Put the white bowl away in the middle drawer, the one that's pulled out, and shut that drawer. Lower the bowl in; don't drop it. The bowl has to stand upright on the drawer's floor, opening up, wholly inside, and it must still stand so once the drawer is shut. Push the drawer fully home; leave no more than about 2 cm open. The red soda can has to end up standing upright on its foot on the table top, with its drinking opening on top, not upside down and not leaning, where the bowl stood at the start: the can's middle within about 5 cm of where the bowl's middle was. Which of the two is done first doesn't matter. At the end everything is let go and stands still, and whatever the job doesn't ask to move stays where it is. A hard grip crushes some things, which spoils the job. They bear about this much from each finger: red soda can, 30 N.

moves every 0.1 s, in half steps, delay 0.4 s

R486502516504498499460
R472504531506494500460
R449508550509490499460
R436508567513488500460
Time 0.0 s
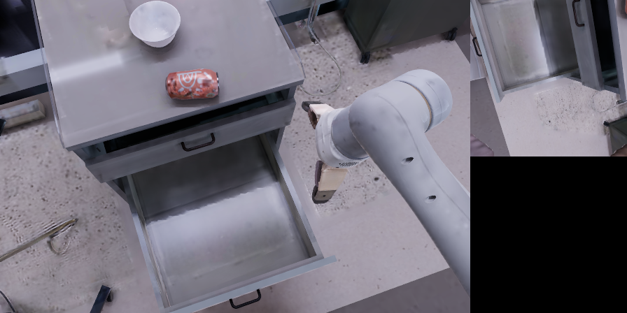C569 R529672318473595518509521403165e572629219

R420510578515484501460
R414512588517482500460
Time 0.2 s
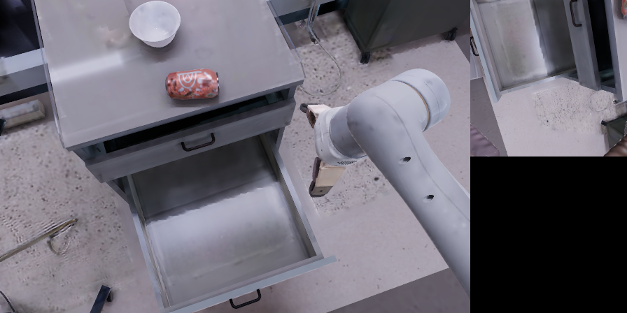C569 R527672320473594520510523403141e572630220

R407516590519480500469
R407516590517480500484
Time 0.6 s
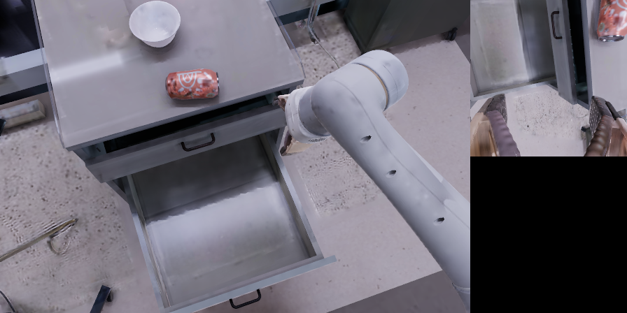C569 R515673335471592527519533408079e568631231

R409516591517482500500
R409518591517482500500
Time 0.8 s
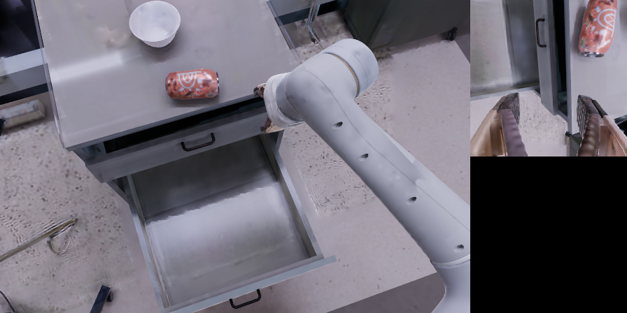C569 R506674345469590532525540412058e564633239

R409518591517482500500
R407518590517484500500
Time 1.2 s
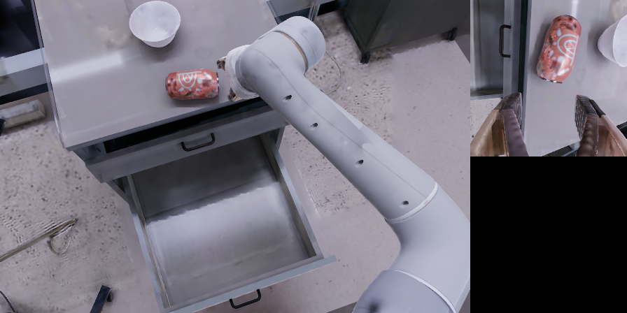C569 R488676364466585540536552423056e555638255

R439516563511490500500
R449514548509492499500
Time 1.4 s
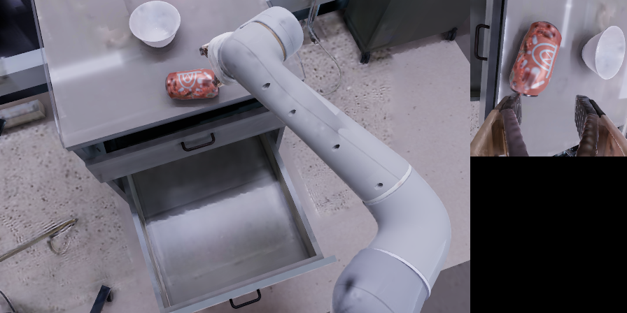C569 R479676374463582544541557429056e549641262

R472508524504496499500
R489506507
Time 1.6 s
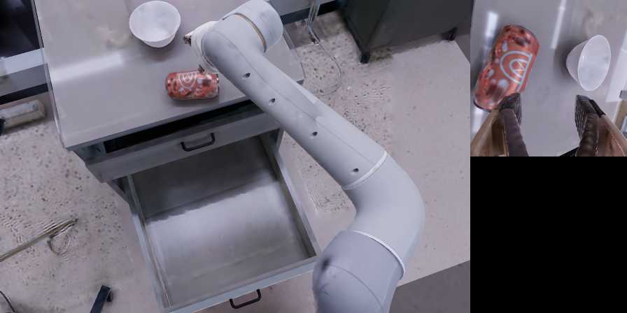C569 R471677382460579547545562436056e543645269

hold
hold
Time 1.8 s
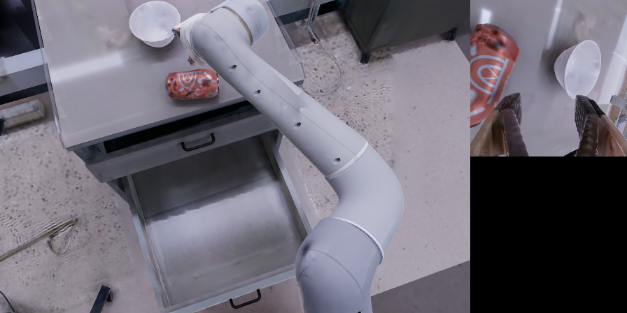C569 R465679388459577549548564440056e539648274

hold
hold
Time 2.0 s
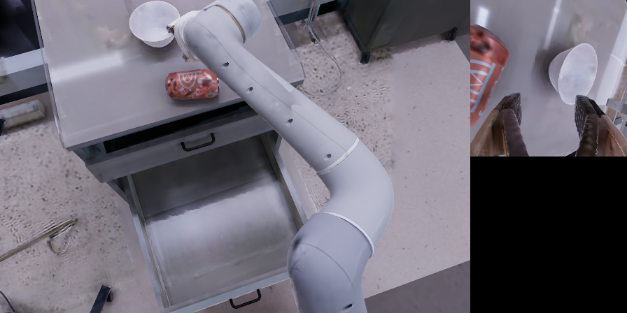C569 R463679390458576549548564441056e537649276

hold
R488510515
R479522529
R465542541
R457550551
R459556545
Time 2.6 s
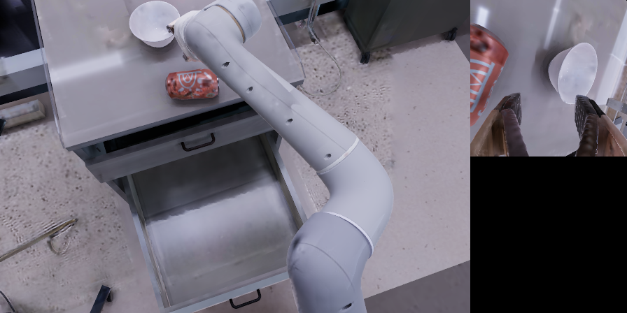C569 R463679391458576550548565441056e536650276

R467560535
R479548524
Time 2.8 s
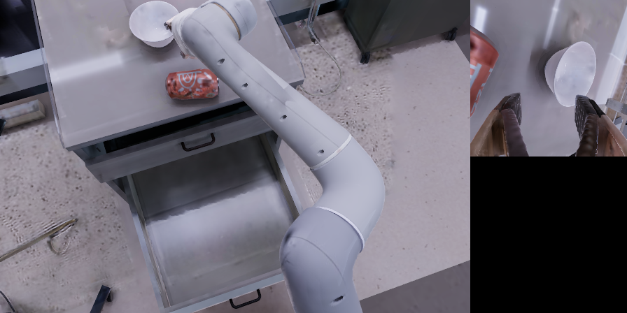C569 R460682395458576550548565441056e533652279

R485540518
R492520510501500498460
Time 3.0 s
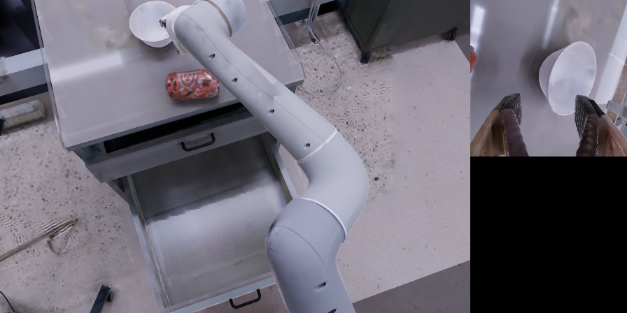C569 R456686400458576550548565441056e528657284

R496508505501500498460
R499500502500500500460
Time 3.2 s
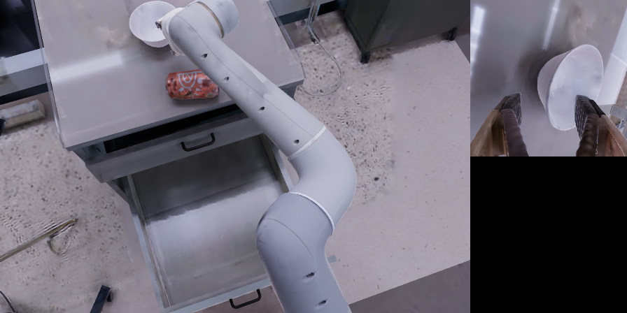C569 R453692403458576549548565441056e525660287

R500502500500500500478
R500498500500500500493
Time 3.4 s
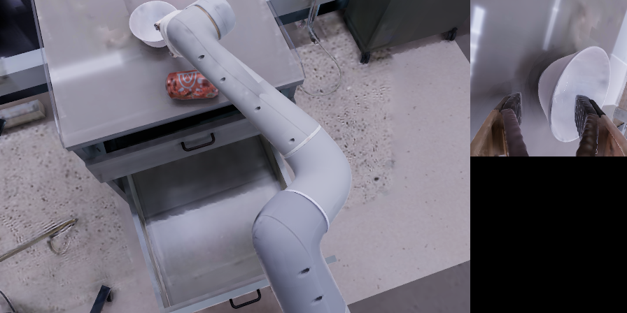C569 R452695404458576549548565441048e524662288

R500494500500500500493
R500496500502500501493
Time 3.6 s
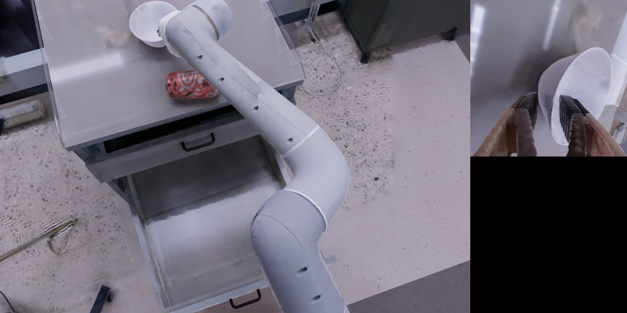C569 R452696405459577549548564441015e523662288

hold
R503496499
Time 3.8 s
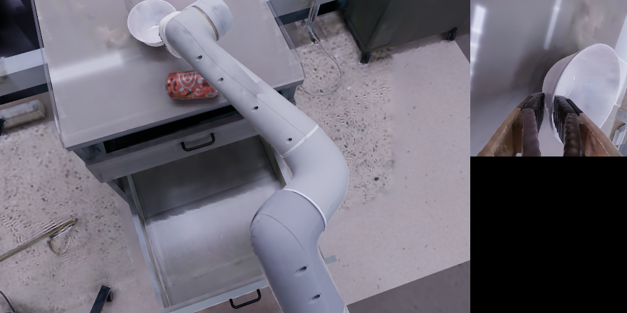C569 R452696405459577549548564440008e523662289

R504496501
R504496501
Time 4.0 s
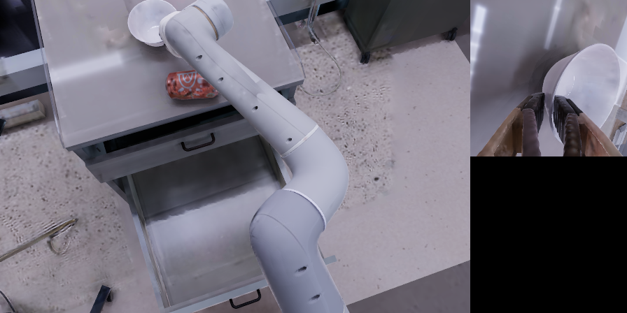C569 R452696405459577549549564440008e523662289

R502496501
hold
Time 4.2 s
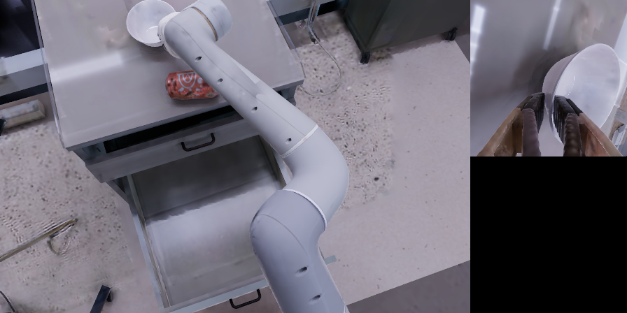C569 R451696405459577549549564441008e523662288

hold
hold
hold
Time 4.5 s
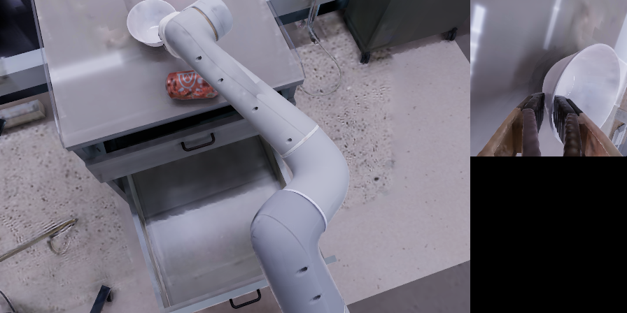C569 R452696405459577549548564441008e523662288

R505486493
R510470489
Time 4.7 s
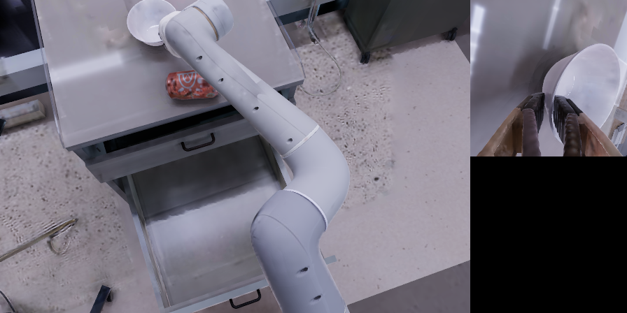C569 R452696405459576550548565441008e524662288

R521452476498500499493
R528440468
R541432451497500497493
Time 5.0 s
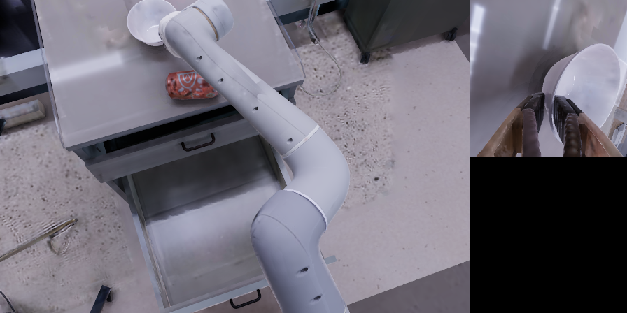C569 R452695405459576550548565441008e524662288

R552436436493500495493
R552438438495498496493
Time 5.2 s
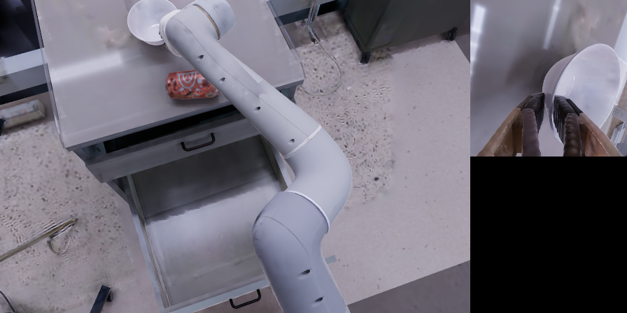C569 R453692403459577549549564440008e525660287

R548444443495500496493
R537458454
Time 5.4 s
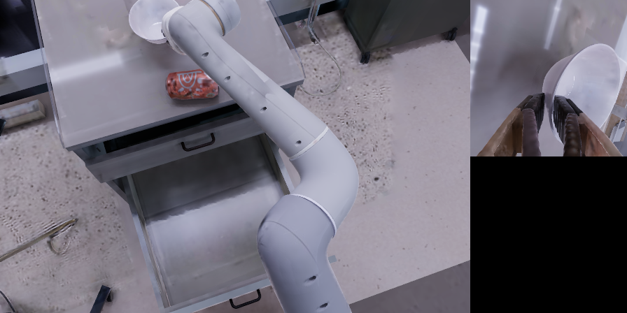C569 R456686399460578548549563440008e527657284

R528466463496500499493
R516482480
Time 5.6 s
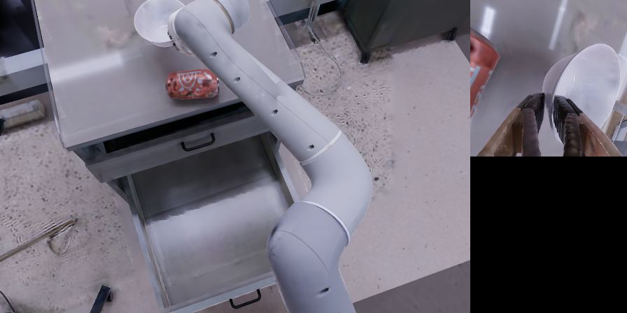C569 R462680392461580546550560438008e531652280

R502494494
hold
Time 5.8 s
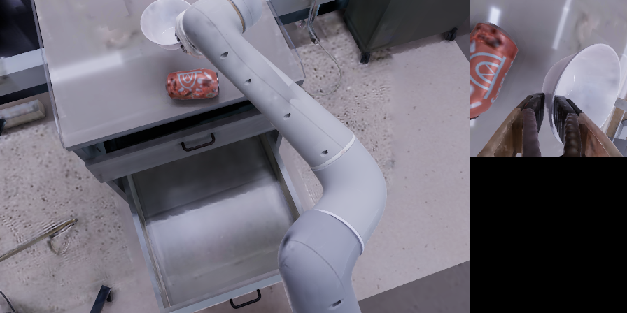C569 R466675387462581545551559437008e534649276

hold
R504500478
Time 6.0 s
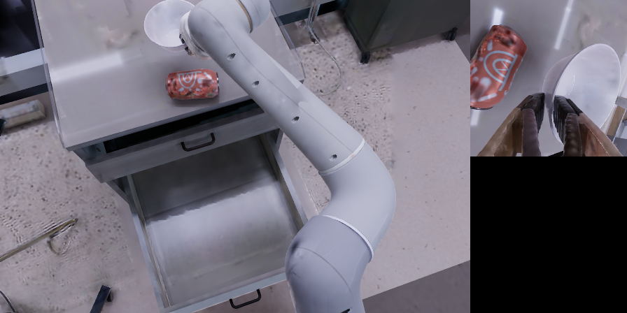C569 R469673384463582544551557436008e536647274

R509498457
R522492425
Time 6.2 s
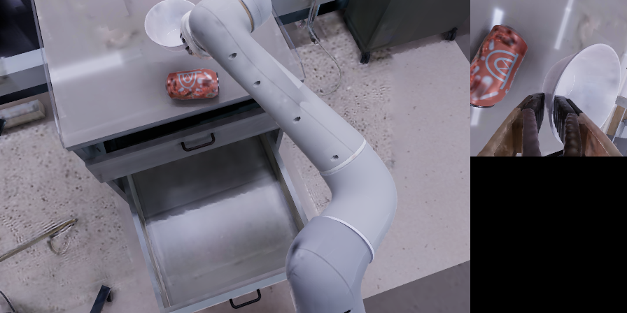C569 R469672383463582544551557436008e536647274

R529488404500500500493
R536484385499498497493
R538484375
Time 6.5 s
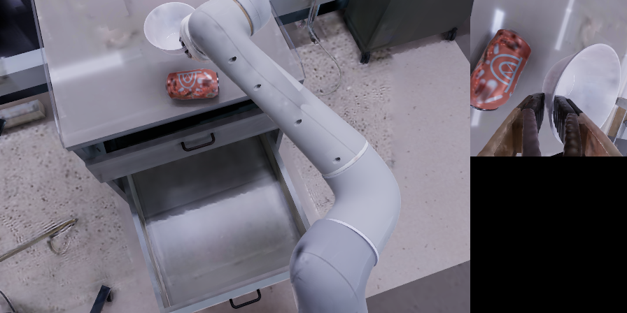C569 R469673380463582543552557436008e538645271

R538488369
R540488370500500500493
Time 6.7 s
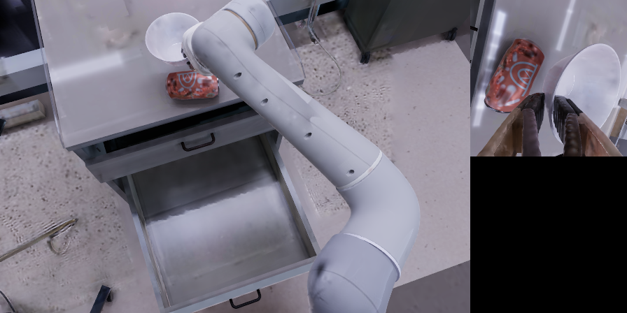C569 R471673372463582543552557436008e544641264

R541502372
R538518375498502499493
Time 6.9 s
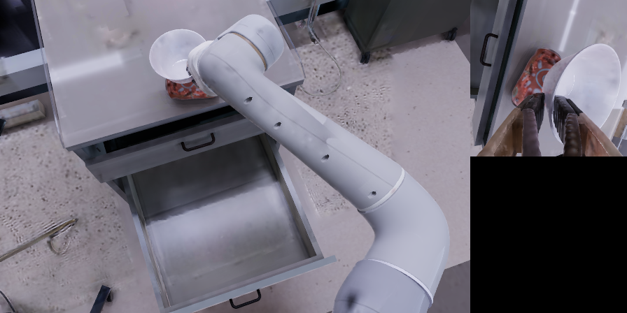C569 R474672360463583542553556436008e551636255

R538548386
R531570399
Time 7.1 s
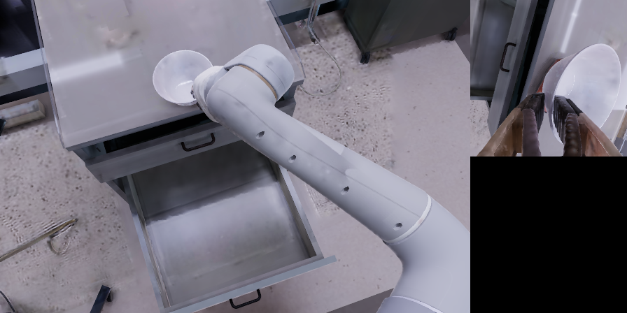C569 R477672346463583542553556436008e558632243

R529598423
R524612445499500497493
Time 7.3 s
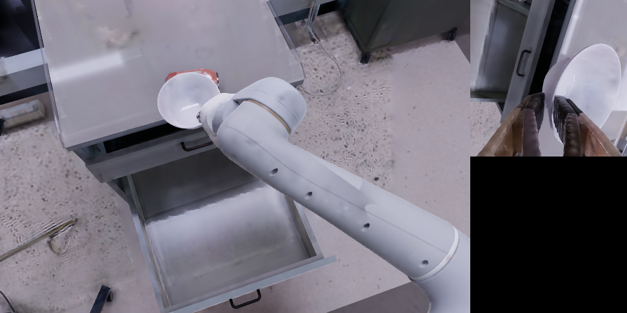C569 R481673333463583541553555435008e563630231

R516628467
R508632484
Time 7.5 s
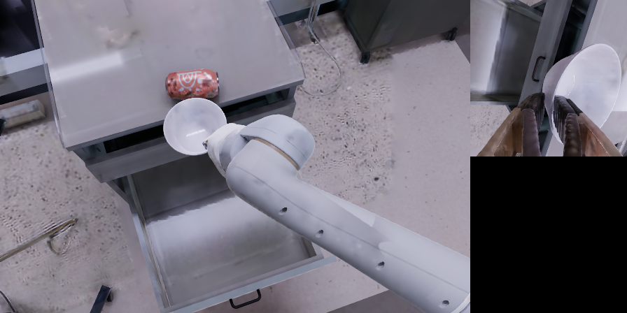C569 R483680322463583541552555435008e567628220

R505636493
R504638495
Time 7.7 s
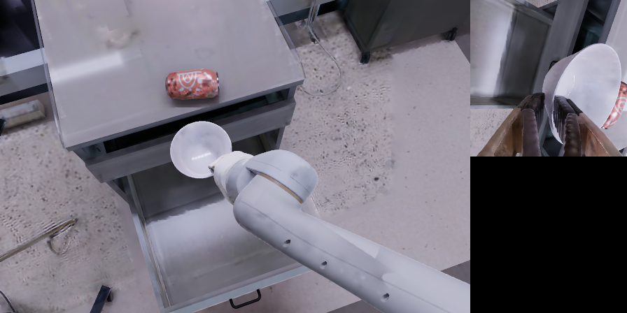C569 R485690315463583541553555435008e569627211

R503640497
R501640496
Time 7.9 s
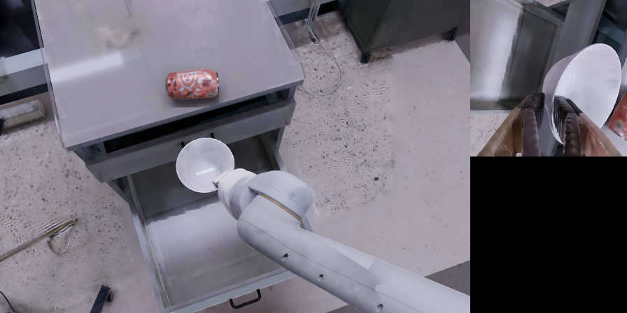C569 R486703312463583541552555435008e569627210

R498642493
R496642492
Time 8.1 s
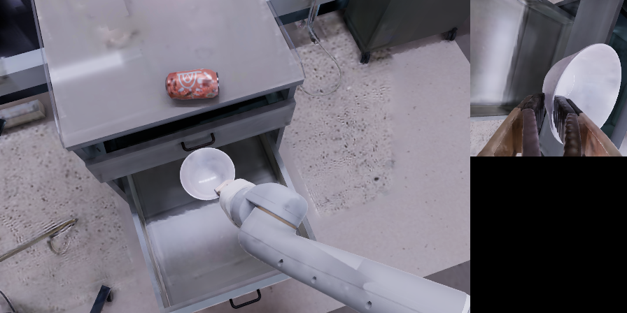C569 R487716312463583541552555435008e568628213

R496642492494496498493
R497644490494496498493
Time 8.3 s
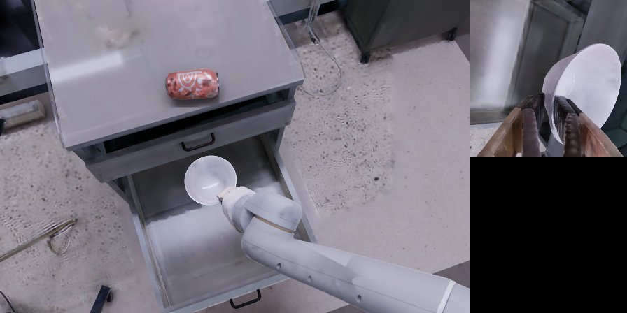C569 R487730312464583542552555435008e567629219

R499646491
R503648491
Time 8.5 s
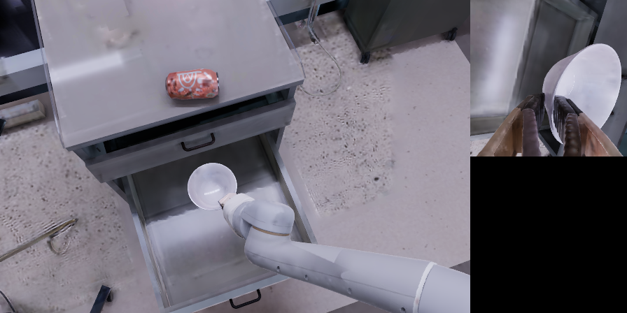C569 R488744312464583542552556435008e566630227

R506648489
R504648489
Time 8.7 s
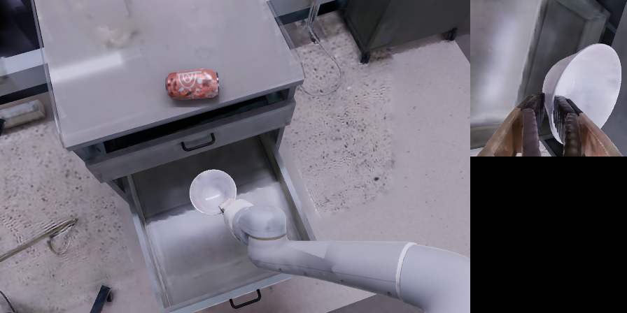C569 R487757313463583542552555435008e564634237

R501636492
R500624489
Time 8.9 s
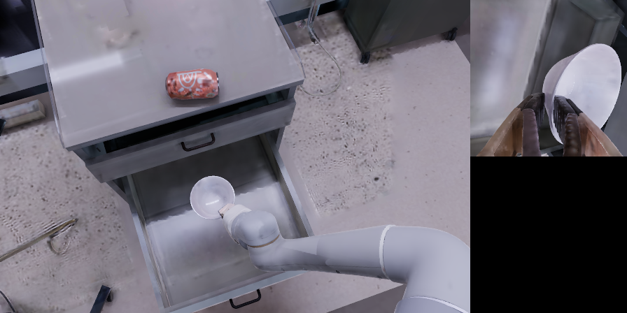C569 R487771313463583541553555436008e564641249

R499598491
R499580491
